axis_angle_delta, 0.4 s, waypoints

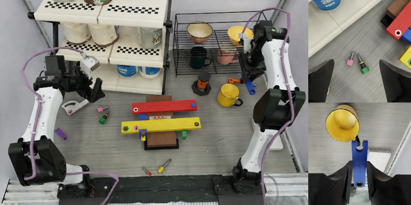R 385 -369 202, 25 -3 -97, 12 -99 6, 24. L 347 252 215, 55 -58 -59, -73 -69 -1, 81. Camera -193 21 953, 53 0 -85, -2 -100 -1

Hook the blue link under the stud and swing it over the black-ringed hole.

right position: -2.7 7.4 -2.0; rotation: -0.03 0.08 1.00 44.8; gripper: 0.0
left position: -1.2 -13.2 -3.9; rotation: -0.12 -0.06 -0.99 32.8; gripper: 8.1
